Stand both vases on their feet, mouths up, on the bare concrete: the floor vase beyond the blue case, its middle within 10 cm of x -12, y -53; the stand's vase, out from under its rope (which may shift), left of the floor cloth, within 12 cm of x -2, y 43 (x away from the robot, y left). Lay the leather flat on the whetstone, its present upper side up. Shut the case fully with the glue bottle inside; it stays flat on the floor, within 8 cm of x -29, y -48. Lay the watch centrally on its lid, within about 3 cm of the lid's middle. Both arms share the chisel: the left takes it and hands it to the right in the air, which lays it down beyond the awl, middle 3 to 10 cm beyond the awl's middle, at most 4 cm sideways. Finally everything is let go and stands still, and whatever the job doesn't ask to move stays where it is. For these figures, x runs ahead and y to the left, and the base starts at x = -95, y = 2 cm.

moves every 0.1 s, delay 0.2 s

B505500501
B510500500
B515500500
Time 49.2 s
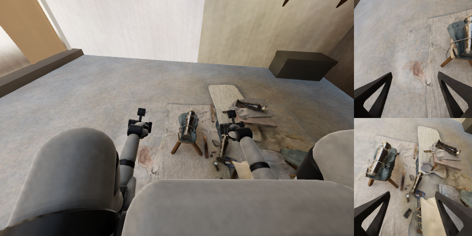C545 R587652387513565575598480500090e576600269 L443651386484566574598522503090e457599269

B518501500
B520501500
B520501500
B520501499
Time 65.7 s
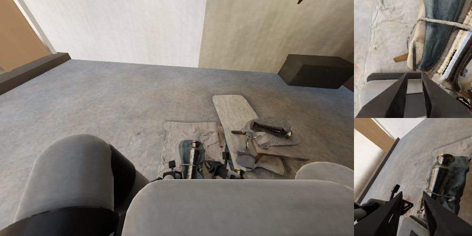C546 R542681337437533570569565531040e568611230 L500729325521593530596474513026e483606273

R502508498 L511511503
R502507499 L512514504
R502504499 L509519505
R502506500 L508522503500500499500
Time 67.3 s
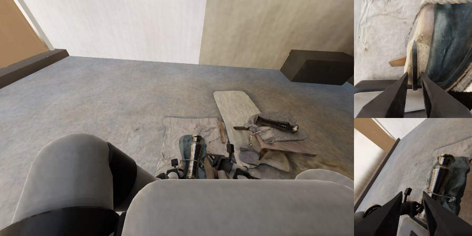C546 R546661335437533570569565531040e574607221 L509726327521593529596474513026e491603275

R501503500 L500500500 B500500500
R502503500 L500500500
R501502500
R501502500
R501502500
R501502500 L500501499500500500495
R501502500 L501500499500500500495
L500500499500500500490
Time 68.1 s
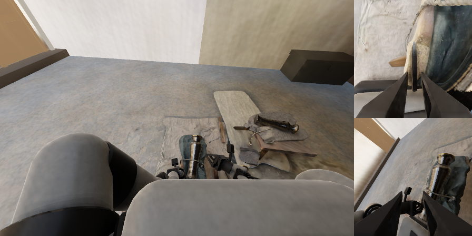C546 R546661335437534570569565531040e574607221 L509725327521593529596475513025e491603275

L499501499500500500490
L500500499500500500492
L500500500500500500495
L499500500500500500495
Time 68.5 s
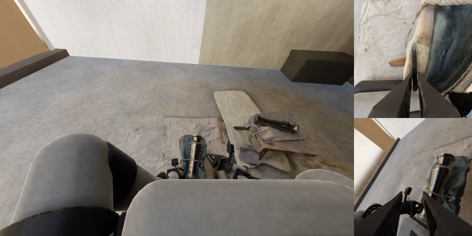C546 R546661335437534570569565531040e574607221 L509725327521593529596474513011e491603275

L499500500500500500495
L499500501500500500495
L503495502503501499505
L498487501504500499500
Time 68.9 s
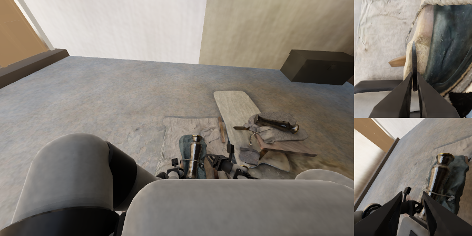C546 R546661335438534570570565530040e574607221 L509725327521593529596474513010e491603275

R498497500 L496475498507500499500e456459562
R497494502 L500457496507499496500e443433590
R498495501e499486506 L494440496505501496500e443416596
R498495502 L483441497504500498500e458427571
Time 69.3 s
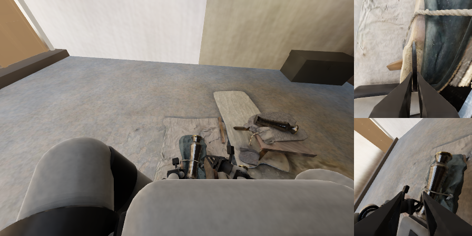C545 R544664336439535571570565528040e571607222 L509725330524591534595471509010e487603275

R497493501 L487438505508503495500e469436545
R496489503 L498445517511507491500e482452521
R496490502 L501468512506504494500
R496489502 L506477506505504494500
